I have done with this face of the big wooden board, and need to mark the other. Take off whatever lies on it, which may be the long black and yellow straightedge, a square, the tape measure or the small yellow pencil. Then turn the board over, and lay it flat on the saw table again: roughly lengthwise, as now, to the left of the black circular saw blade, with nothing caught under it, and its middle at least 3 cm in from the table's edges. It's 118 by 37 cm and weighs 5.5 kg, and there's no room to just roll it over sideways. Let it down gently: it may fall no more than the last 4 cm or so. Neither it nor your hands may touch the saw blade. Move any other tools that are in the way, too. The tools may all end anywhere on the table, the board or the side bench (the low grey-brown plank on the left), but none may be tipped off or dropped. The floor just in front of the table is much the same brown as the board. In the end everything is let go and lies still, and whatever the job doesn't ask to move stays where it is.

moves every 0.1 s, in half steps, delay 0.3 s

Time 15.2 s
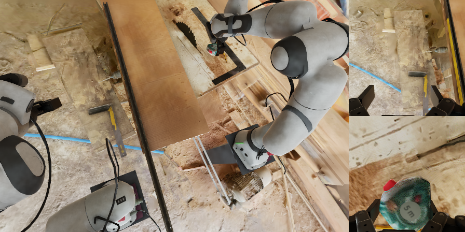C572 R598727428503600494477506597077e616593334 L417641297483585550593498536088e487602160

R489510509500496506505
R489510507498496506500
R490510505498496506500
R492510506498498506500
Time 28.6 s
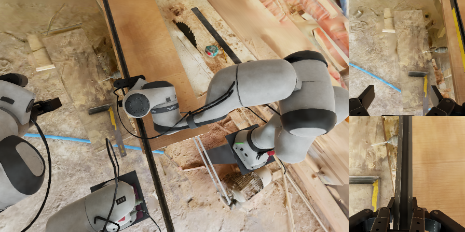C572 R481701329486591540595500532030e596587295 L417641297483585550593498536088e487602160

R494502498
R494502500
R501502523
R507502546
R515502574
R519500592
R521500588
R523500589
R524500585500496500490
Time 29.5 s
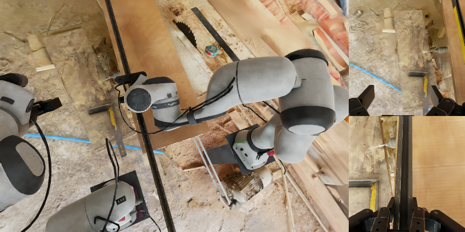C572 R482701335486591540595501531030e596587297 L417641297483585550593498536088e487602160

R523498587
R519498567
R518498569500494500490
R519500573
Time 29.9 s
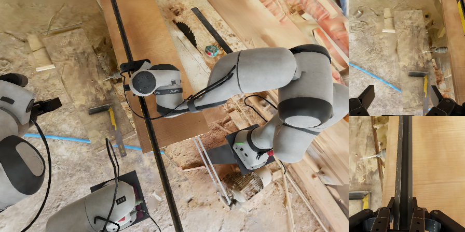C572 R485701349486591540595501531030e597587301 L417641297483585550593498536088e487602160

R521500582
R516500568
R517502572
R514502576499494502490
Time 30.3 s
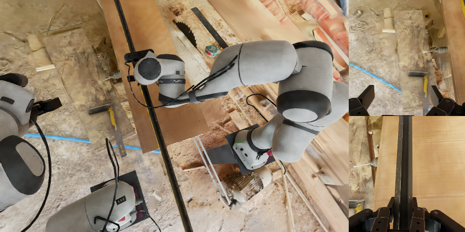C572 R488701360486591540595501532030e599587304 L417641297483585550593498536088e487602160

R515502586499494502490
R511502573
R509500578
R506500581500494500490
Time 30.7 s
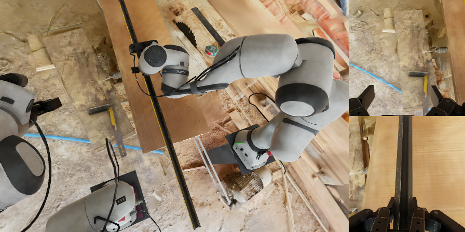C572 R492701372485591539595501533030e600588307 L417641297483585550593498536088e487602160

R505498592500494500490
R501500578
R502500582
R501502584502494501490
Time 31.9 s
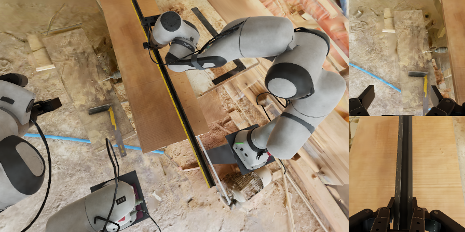C572 R502701406484591538593501536030e601592320 L417641297483585550593498536088e487602160

R499502592499492502490
R496502579500494500490
R502504582500494500490
R503506583
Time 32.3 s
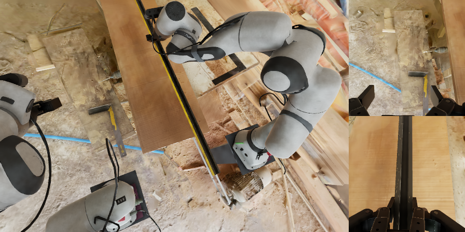C572 R505700418483591538593502538030e601595325 L417641297483585550593498536088e487602160

R507506590500494500490
R506506575
R510506576499494497490
R513506579499494497490
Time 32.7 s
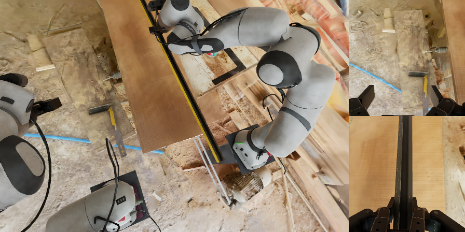C572 R508700430481590538592503540030e602599331 L417641297483585550593498536088e487602160

R517504587499494497490
R513504573
R519506575498496499490
R523508574496494499490
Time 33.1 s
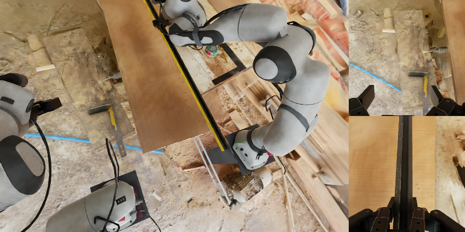C572 R512700441480590538591502542030e603603336 L417641297483585550593498536088e487602160

R529508580496494499490
R523508568
R529508570
R533508569498494499490
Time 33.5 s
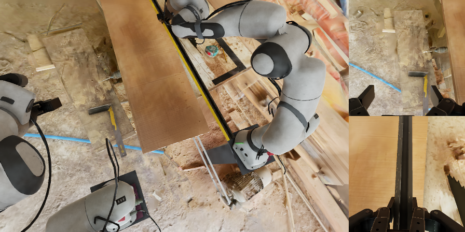C572 R517700452480590538590502543030e604607341 L417641297483585550593498536088e487602160

R540508573498494499490
R532508560498494499490
R538510558
R543510555498494499490
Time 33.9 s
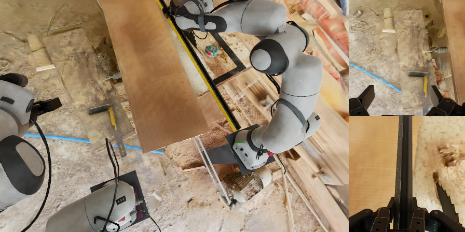C572 R523700462479590538590502545030e607611346 L417641297483585550593498536088e487602160

R553510558498494499490
R541510549498494499490
R548510547497494501490
R553512546497494501490
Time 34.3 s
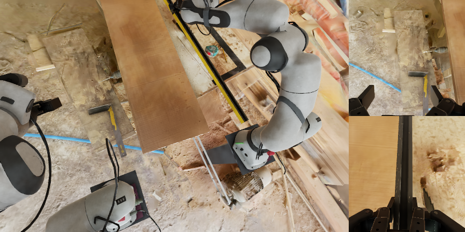C572 R532700470479590537589502546030e610614350 L417641297483585550593498536088e487602160

R560512548496494501490
R548510540
R553510539
R555512538498496499490
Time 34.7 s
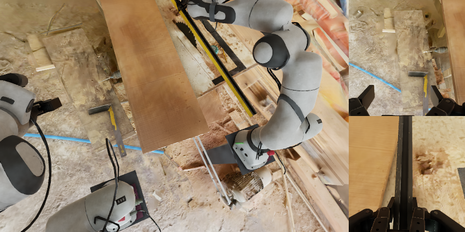C572 R541701478478590537588502548030e614616353 L417641297483585550593498536088e487602160

R563514539498494499490
R551514533497494501490
R556514530497494501490
R561514532e519518514
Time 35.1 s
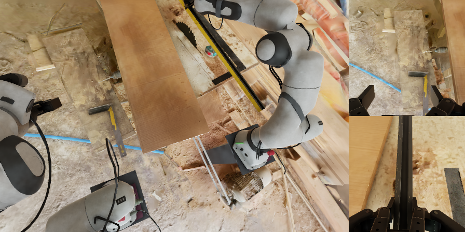C572 R552702484478590537587502549030e619618356 L417641297483585550593498536088e487602160

R570514532
R554512527
R561514527
R567516527498496499490
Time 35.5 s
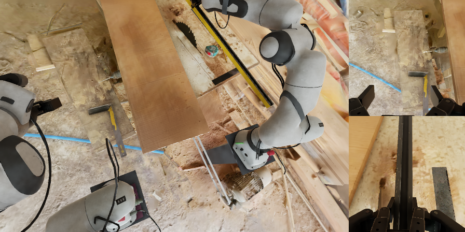C572 R562703488476590536586503550030e624619357 L417641297483585550593498536088e487602160

R577516528
R562516523
R562518522498496499490
R561522519
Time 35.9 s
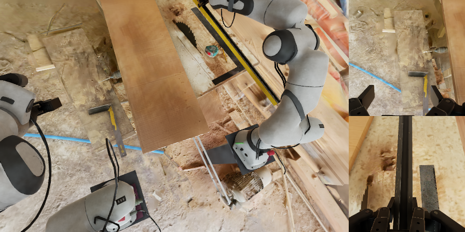C572 R573704492476590536586502551030e628619359 L417641297483585550593498536088e487602160

R567526519497494501490
R554522515497496501490
R558528514
R561532513
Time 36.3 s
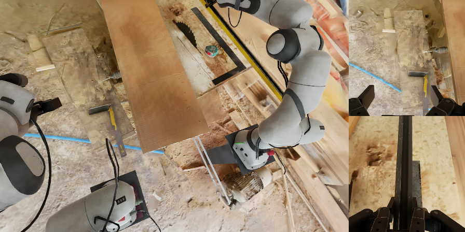C572 R585705495477590536586501552030e632620360 L417641297483585550593498536088e487602160

R567538515497496503490
R551534512
R551546512
R549554511
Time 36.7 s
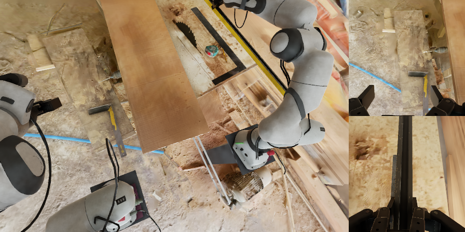C572 R597709497477591536585501552030e637621361 L417641297483585550593498536088e487602160

R551564512
R536552513
R523560513
R508562513
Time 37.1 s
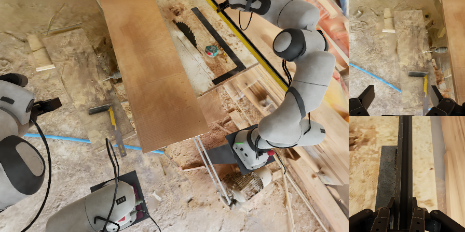C572 R607715498476591534585502553030e642624362 L417641297483585550593498536088e487602160

R501562511
R495548511
R495542511
R495536511
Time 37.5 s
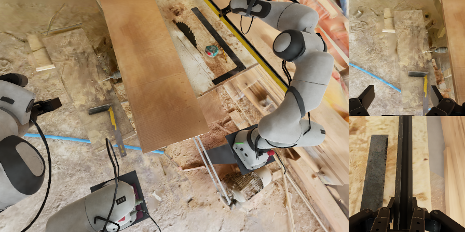C572 R613723498476591533585503553030e644627363 L417641297483585550593498536088e487602160

R495534511
R495532511
R495526511
R495524511
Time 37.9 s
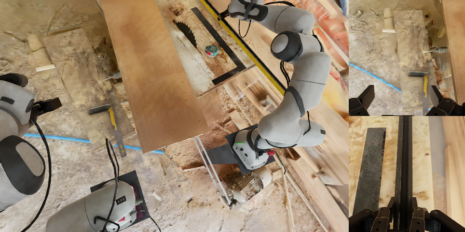C572 R613729497476591533585503553030e644631364 L417641297483585550593498536088e487602160

R495524511
R495526509
R496530507
R496526507
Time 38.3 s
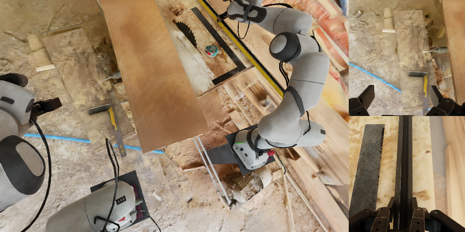C572 R613732497476591533585503553030e644632365 L417641297483585550593498536088e487602160

R496520507
R496514507
R494510506
R494510506
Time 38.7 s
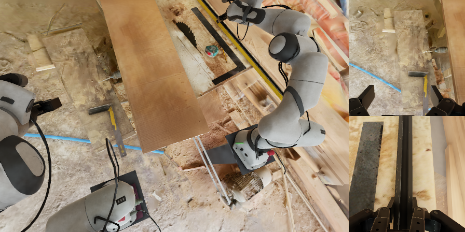C572 R613735497476591534585503553030e645634365 L417641297483585550593498536088e487602160

R494510506
R494510506
R496508507
R496508505
R497508501
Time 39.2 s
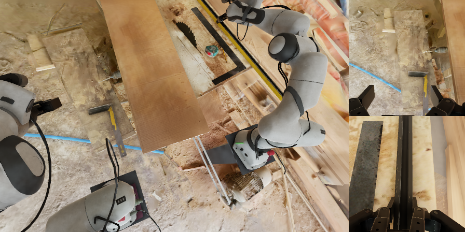C572 R613735498475591534585503553030e645634365 L417641297483585550593498536088e487602160

R498508499
R499508497
R499508496
R499508496
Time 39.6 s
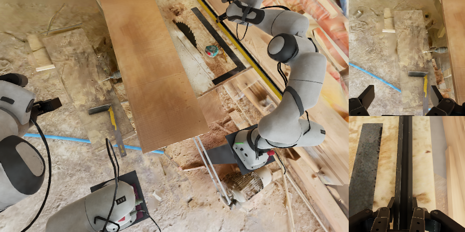C572 R613735499475590535585503553030e644635366 L417641297483585550593498536088e487602160

R499508496
R499508496
R499508496
R499508496
R499508497499500497530
R498508499499500497530
R510466482498500499530
R527416468498500499522
R539372447492500504513
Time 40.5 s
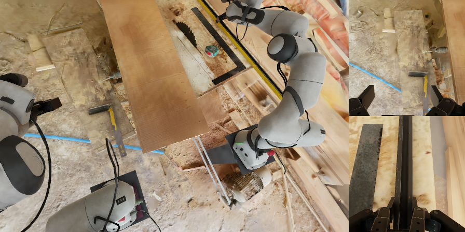C572 R612736499475590535584503554033e644635366 L417641297483585550593498536088e487602160

R545346422484498510500
R538378420482496509500
R527406401481494509500
R512434387481494509500
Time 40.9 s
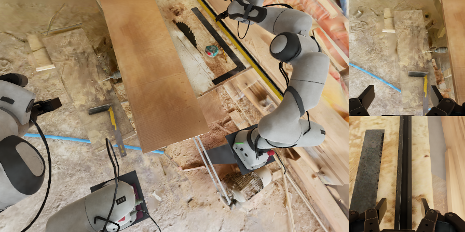C572 R613728498473590535585505553059e646631364 L417641297483585550593498536088e487602160

R501446375480494511500
R504458394484496505500
R504464388484496505516
R498470378481496507516
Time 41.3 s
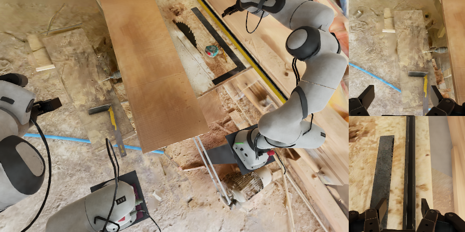C572 R616715491466590529583514553059e651619359 L417641297483585550593498536088e487602160

R494474366481496509513
R500476387484496505500
R501476383484496503500
R498476378484496505500
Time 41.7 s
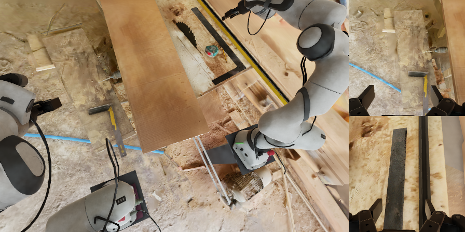C572 R614713480461589523582522553074e654611354 L417641297483585550593498536088e487602160

R493476368483494507500
R500478387486496504500
R502478385486496504500
R500478379484496503500
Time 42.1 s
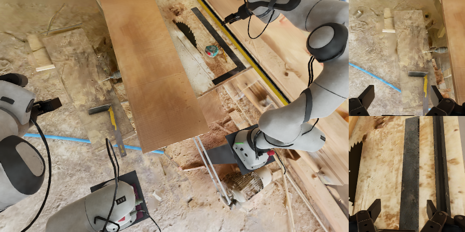C572 R611712468455588517580530552075e657605349 L417641297483585550593498536088e487602160

R497478369483494507500
R501478389486496504500
R502478387487496502500e489440436
R499478382486496504500
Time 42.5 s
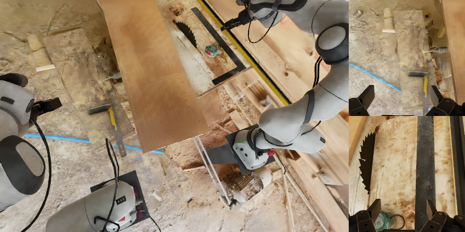C572 R609712456450586511577538551075e658599344 L417641297483585550593498536088e487602160

R496478371484494505500
R502478392487496502500
R503480390487496502500
R501480383486496504500
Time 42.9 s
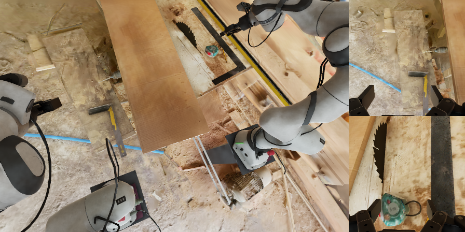C572 R606711445445583506574545549075e659595340 L417641297483585550593498536088e487602160

R498480374484496505500
R504482392487496502500
R505482390487496502500
R500482385487496502500
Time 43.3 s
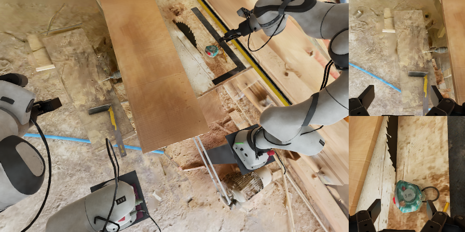C572 R603710433440580500571552547075e659591335 L417641297483585550593498536088e487602160

R497482375486496504500
R504484394489496501500
R504484392487496500500
R502484385487496502500
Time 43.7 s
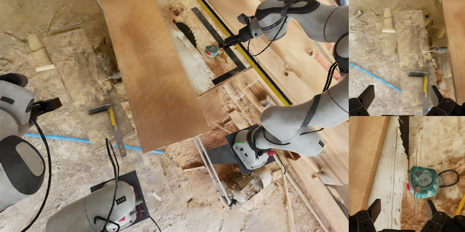C572 R601710421436577495567559545075e658587330 L417641297483585550593498536088e487602160

R499486376486496506500
R505488397489496503500
R506488393487496500500
R503486390487496502500
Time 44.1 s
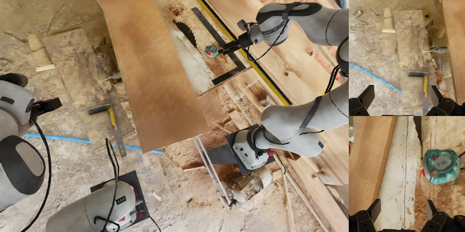C572 R598709409432573489563565542075e656584325 L417641297483585550593498536088e487602160

R500486379486496504500
R504488399489498501500
R506490395487498500500
R503490390487498500500
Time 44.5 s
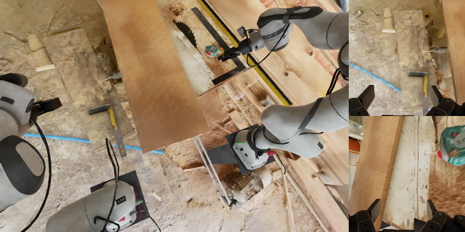C572 R595709398428568484558571539075e654581321 L417641297483585550593498536088e487602160

R500490379486496504500
R506492399489496501500
R507492397487498500500
R504490394487498502500
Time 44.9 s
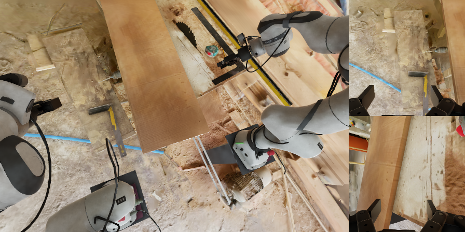C572 R593708386425563480554576535075e651579317 L417641297483585550593498536088e487602160

R499490382486498504500
R504492401489498501500
R504494399489498501500
R504492394487498500500
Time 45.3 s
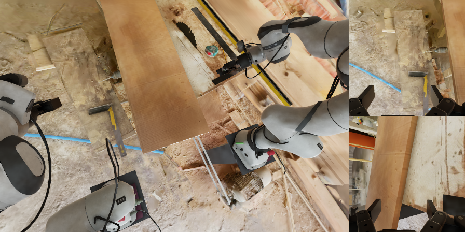C572 R590707374422557475549581531075e647577313 L417641297483585550593498536088e487602160

R500492385484496503500
R505494403489498501500
R503496403489498501500
R501494398487498502500
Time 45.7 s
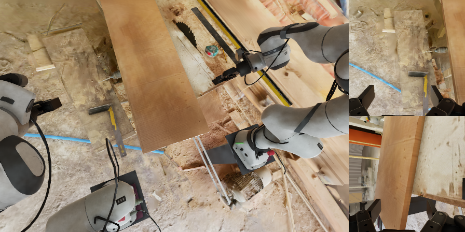C572 R588707362419551471544585527075e644576309 L417641297483585550593498536088e487602160

R498494386486498504500
R503496404489498501500
R501498402489498501500
R497498396487496502500
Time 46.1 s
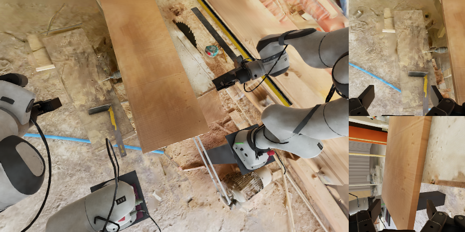C572 R586706351417545467540589522075e641575307 L417641297483585550593498536088e487602160

R493498387486496504500e462492453
R498498407489498501500
R499512410489498503500
R501524410486498504500
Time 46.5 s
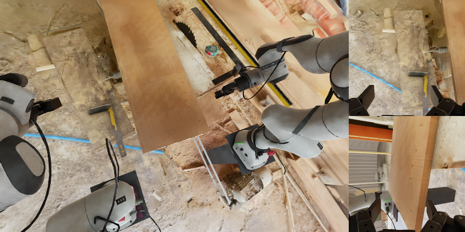C572 R584706339415539464535592518075e639575305 L417641297483585550593498536088e487602160

R500532408486498506500
R500530425487500507500
R501538444487500507500
R504542461488500505500
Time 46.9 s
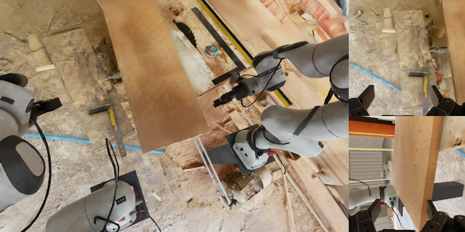C572 R582708327415534461532594514075e640575306 L417641297483585550593498536088e487602160

R505544470488498505500
R506540475490496505500
R505532478490496505500
R505526483492496506500
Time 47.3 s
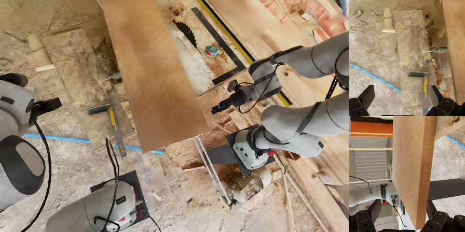C572 R581714321413530460529595509075e647578314 L417641297483585550593498536088e487602160

R507522483492494504500e529532547
R508520482495494503500e519528539
R508520480496492501500
R509520478496492501500
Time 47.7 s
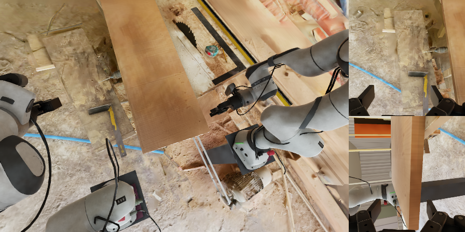C572 R581719320412526460526596505075e657584325 L417641297483585550593498536088e487602160

R510512480496492501500
R512506483497494501500
R513502485498494499500
R513500485499494497500
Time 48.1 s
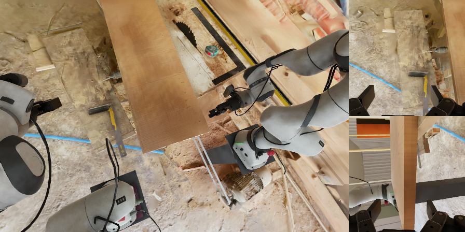C572 R580722319412524459524597504075e660588331 L417641297483585550593498536088e487602160

R514498483499492497500
R514498483499492497500
R512498487499494497500
R509496490
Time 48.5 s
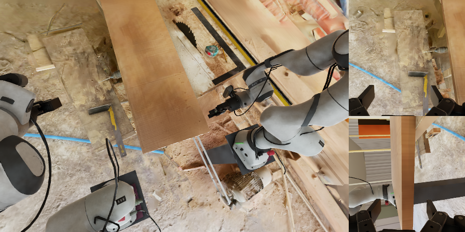C572 R580723319412523459523597503075e661590333 L417641297483585550593498536088e487602160

R506496494
R504496495
R503496497
R503496497
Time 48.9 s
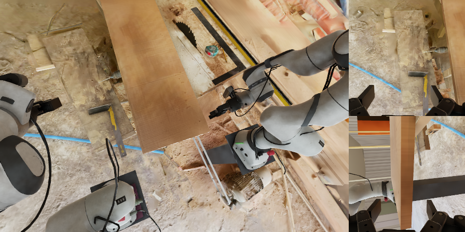C572 R581723318413523457523597504075e662590333 L417641297483585550593498536088e487602160

R503496497
R501494496
R501494498
R498496499
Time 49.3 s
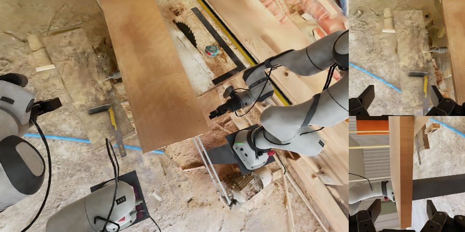C572 R582723317413523457524597504075e661590332 L417641297483585550593498536088e487602160

R497496501
hold
hold
L499500502e499498502
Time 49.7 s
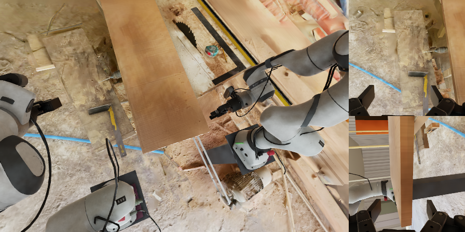C572 R582723317413524456525597504075e661589332 L417641297483585550593498536088e487602160

L500500508e499488510
L499500516496500499500e499476523
L497500529495502496500e498458541
L496500545491502495500e497440562
L495502561490504493500e495424584
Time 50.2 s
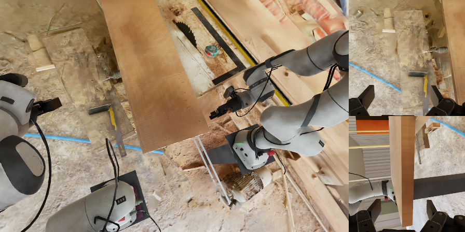C572 R582722317413523456524597503075e661589331 L417641297483585549593498536088e487601160

L493506577488506492500e490412606
L492514594487508490500e482404624
L493524611486508485500e472402644
L494534626486510483500e461402660
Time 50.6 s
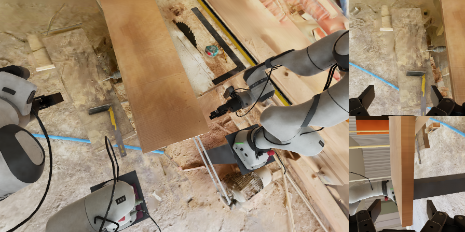C572 R582722317413523456524597503075e661589331 L418642301486587547594496535088e486596166

L498548642488512479500e448408674
L504562654489514476500e433420687
L511576665491516470500e418434694
L519588674494516465500e404450700
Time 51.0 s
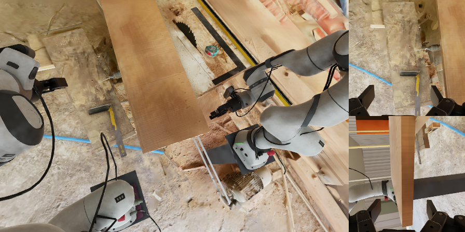C572 R582722317413523456524597503075e661589331 L420645315494591542594492532088e483584183

L526600680498516460500e389468702
L533608682500514454500e377490700
L541614683503512449500e366512695
L546612682509510444500e358534686
